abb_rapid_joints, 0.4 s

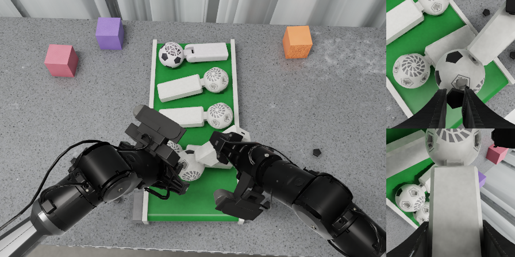R joints 44 71 -70 -3 43 -114, 266 -48 217, 63 50 -60, 4 74 67, 44. L joints -49 81 -82 -2 65 -17, 230 51 192, 34 -41 -85, -57 -80 16, 18. Camera -1 0 850, 42 2 -91, 3 -100 -1
T_ROB_R: MoveAbsJ [43.5,70.5,-70.1,-2.6,42.8,-113.6], vmax, fine, tool0;
T_ROB_R: g_MoveTo 43.9;
T_ROB_L: MoveAbsJ [-49.0,80.8,-82.5,-2.4,64.6,-17.4], vmax, fine, tool0;
T_ROB_L: g_MoveTo 17.8;

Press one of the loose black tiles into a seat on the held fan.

T_ROB_R: g_MoveTo 0.0;
T_ROB_L: MoveAbsJ [-49.1,81.0,-82.8,-2.4,63.5,-16.9], vmax, fine, tool0;
T_ROB_L: g_MoveTo 12.8;
